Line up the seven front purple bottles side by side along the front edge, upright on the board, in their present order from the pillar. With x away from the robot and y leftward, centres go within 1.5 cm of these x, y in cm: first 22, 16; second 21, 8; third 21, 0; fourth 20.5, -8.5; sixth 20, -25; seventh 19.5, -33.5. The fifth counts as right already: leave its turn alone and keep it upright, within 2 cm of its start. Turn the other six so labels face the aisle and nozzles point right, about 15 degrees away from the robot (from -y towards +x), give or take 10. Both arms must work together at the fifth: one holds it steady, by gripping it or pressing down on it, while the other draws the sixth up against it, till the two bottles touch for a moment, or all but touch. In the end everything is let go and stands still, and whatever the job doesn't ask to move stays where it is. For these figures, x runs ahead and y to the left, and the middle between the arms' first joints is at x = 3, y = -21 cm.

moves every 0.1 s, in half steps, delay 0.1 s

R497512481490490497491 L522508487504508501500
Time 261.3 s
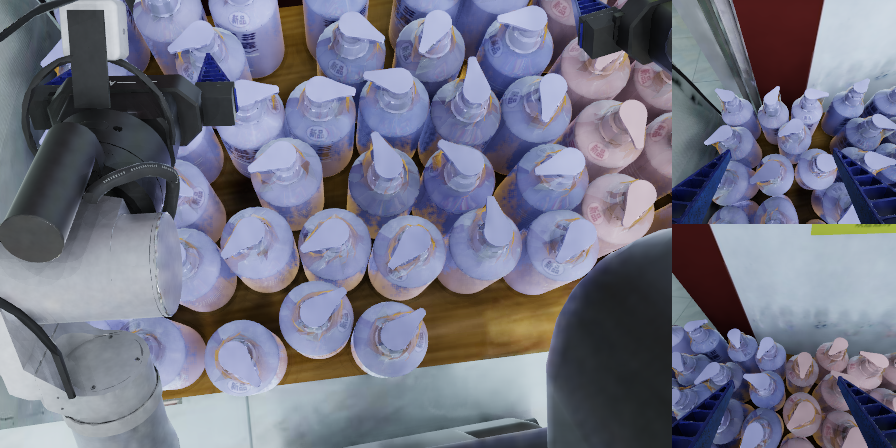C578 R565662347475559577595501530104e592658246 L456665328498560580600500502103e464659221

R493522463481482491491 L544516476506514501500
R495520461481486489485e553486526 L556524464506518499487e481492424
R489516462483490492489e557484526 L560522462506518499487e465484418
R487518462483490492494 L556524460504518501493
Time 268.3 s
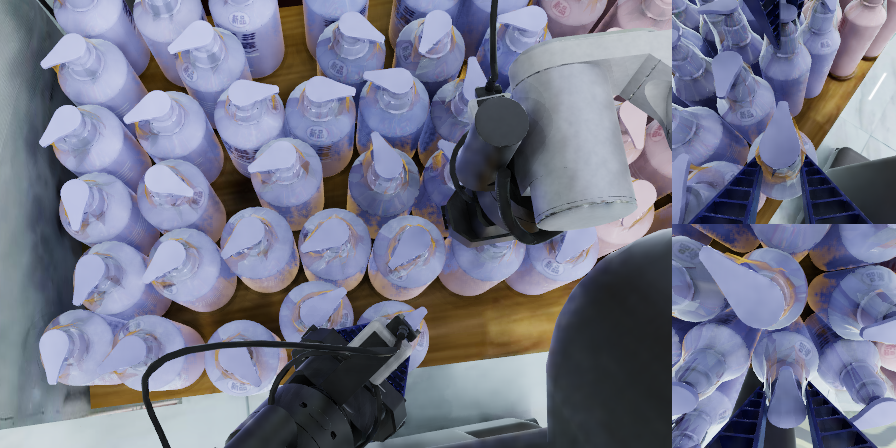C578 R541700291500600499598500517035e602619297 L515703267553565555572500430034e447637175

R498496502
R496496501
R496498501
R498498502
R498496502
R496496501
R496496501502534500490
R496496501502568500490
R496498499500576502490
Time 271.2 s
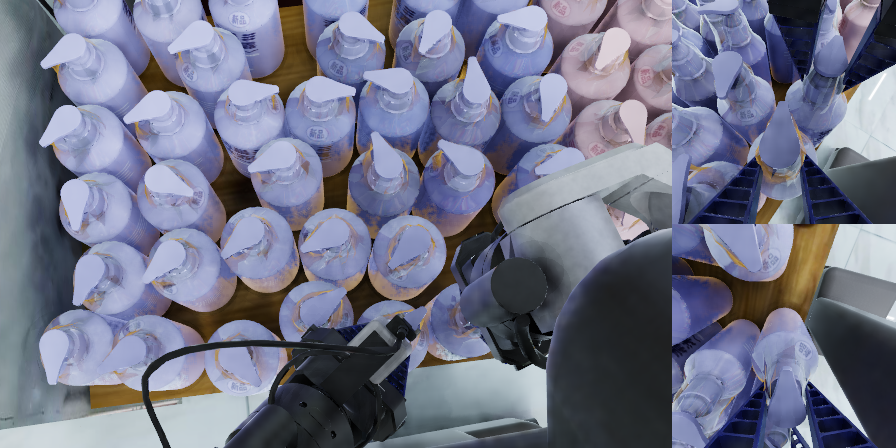C578 R534699270501600500541500409035e600628293 L515703267553565555572500430034e447637175

R496496499
R496498499
R496498501
R496496501
R496498501
R496498501
R496496501
R492496499
R486496498
R486498500
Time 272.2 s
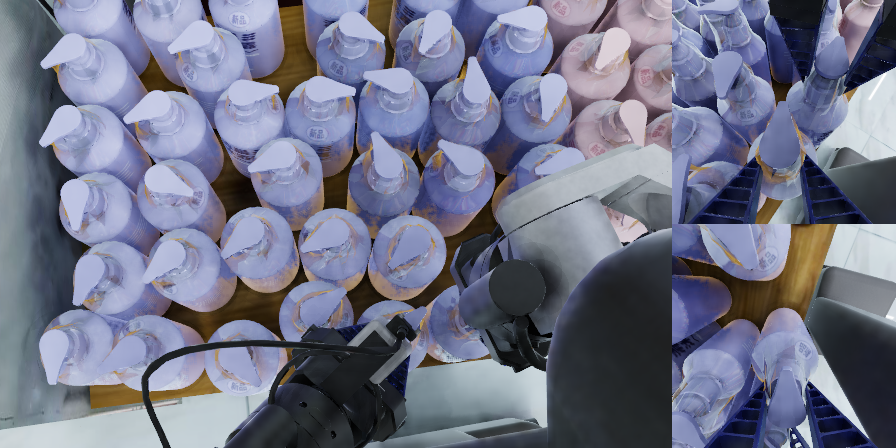C578 R534699270501600500541499409035e599628293 L515703267553565555572500430034e447637175

R488498500e488484514
R488496500e486480516
R486496500
R486498498
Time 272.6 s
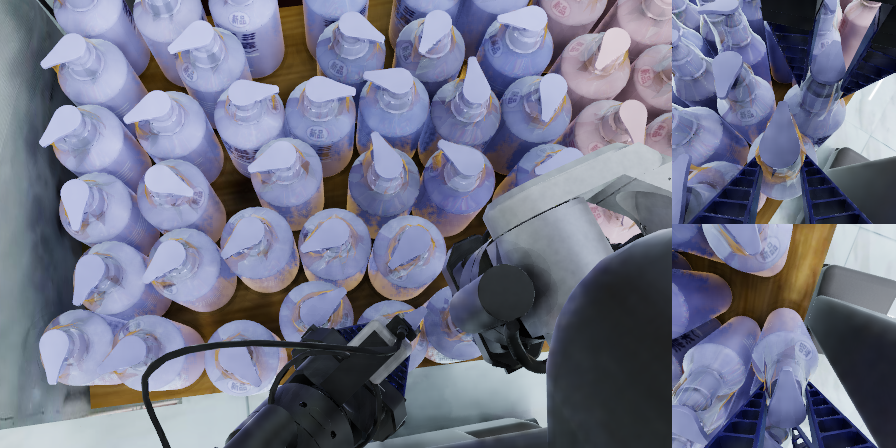C578 R532699270501600500541499409035e597626295 L515703267553565555572500430034e447637175

R500500500500500500490
R500500500
hold
hold
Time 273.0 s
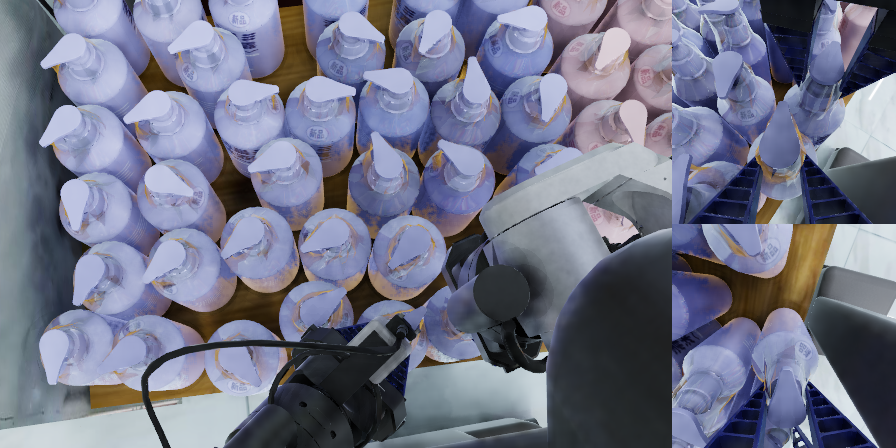C578 R533700270502600500541499409035e596626295 L515703267553565555572500430034e447637175

R498504500
R498508500
R500510500
R500510500
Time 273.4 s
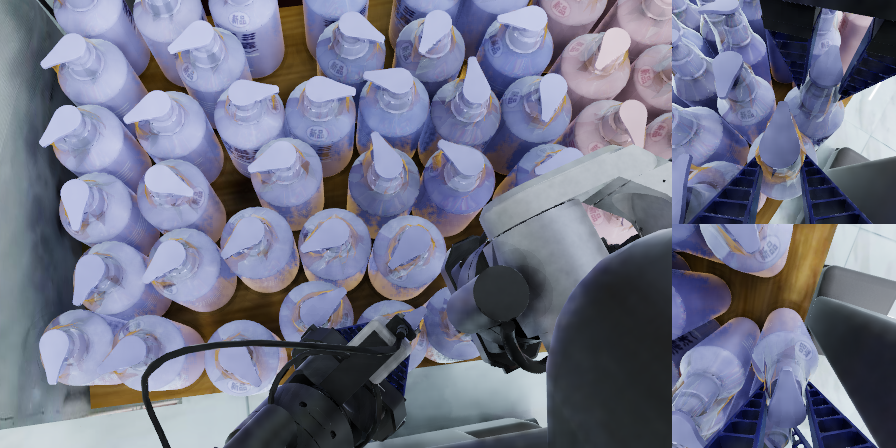C578 R533701270501600500541499409035e596626295 L515703267553565555572500430034e447637175

R502510500e497492506
R502508500e497490508
R500508500500500500519 L500500500500500500519
R500506500500500498519 L500500500500500500519
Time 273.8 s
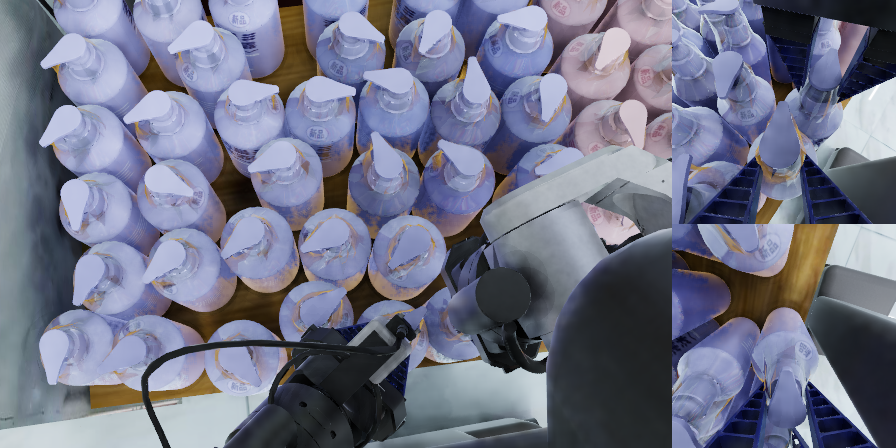C578 R532702270501600500541500409036e596625295 L515703267553564555572500430035e447637175

R502506500500500498515 L500500500500500500515
L497506495
L497506495
L499506496
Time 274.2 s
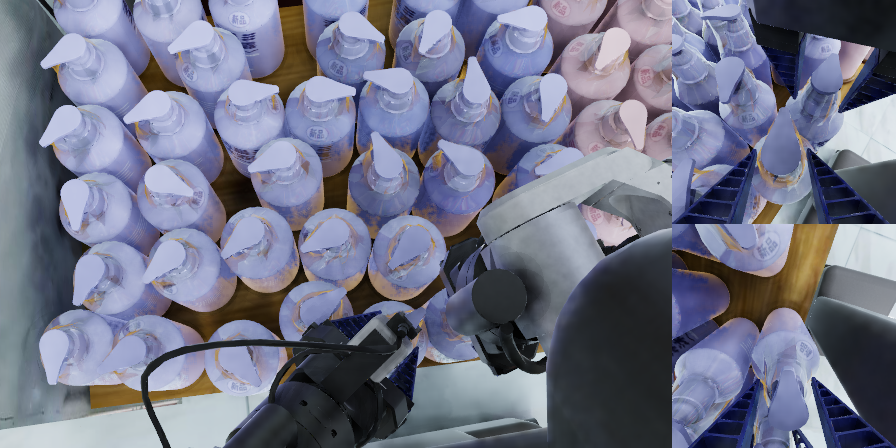C578 R533703270501600500541499409052e596625295 L515702268553564555572500430051e447637175

L499506496
L498504498
L498504498
L498504498
L498504498
L498504498
L498504498
L498504498
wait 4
R515492508 L488494488
R530484514502500502500 L477490477500498500500
R537478522 L471486474500496502500
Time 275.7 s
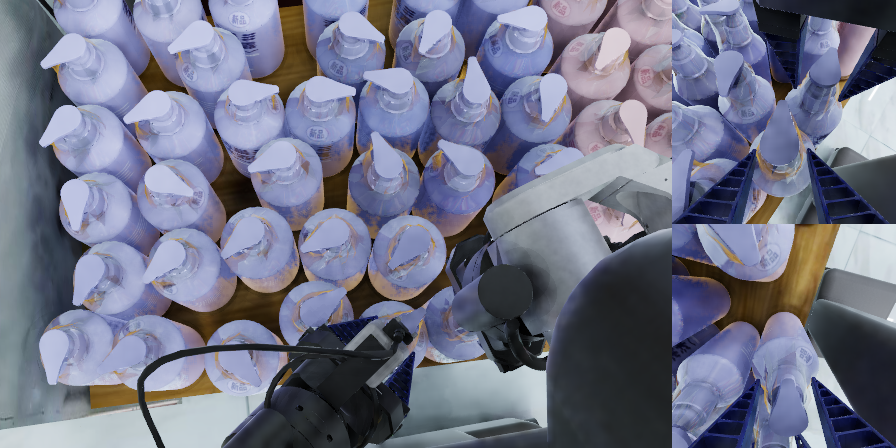C578 R535702271502600500541500409052e599624295 L513702266553564555572500430051e445635174

R537476523 L470484471498494502500
R540470530500498502500 L461482474500494500500
R544466535 L457482476500492500500
R545464541 L456484482498490502500
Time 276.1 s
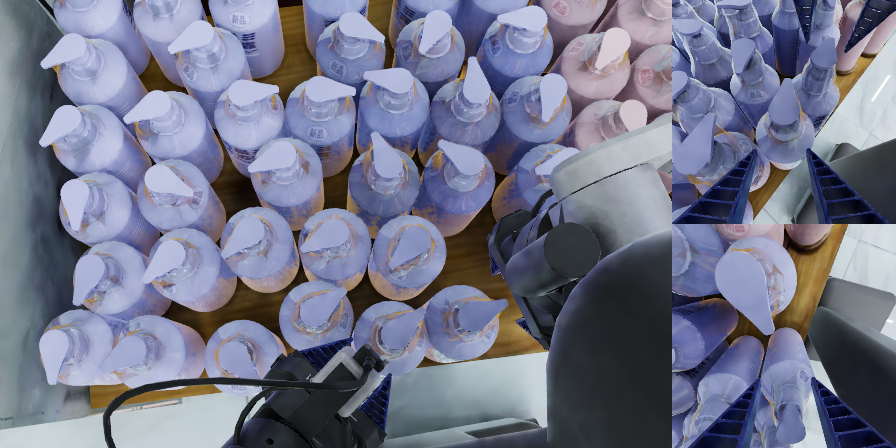C578 R543698276501600500542500409052e608618295 L508699261551565557574500433051e442627169

R543464540500498502500 L459482488498490502500
R528474530e538476485 L473486494
R523480525e533484484 L474488500498494500500
R525482520 L469488506498492500500
